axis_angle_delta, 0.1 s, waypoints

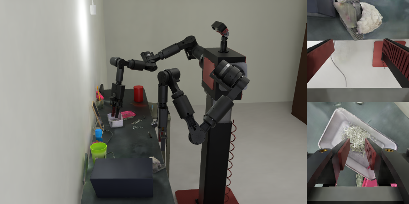R 625 -94 65, 16 13 -98, 66 -75 0, 29. L 376 471 121, 1 2 -100, -1 -100 -2, 86. Camera 548 1776 839, -9 -93 -34, -100 10 0

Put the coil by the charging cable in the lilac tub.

right position: 0.0 0.1 0.9; rotation: 0.75 -0.58 -0.33 0.6; gripper: 4.2
left position: 0.0 0.0 0.0; rotation: -0.50 0.84 -0.22 0.1
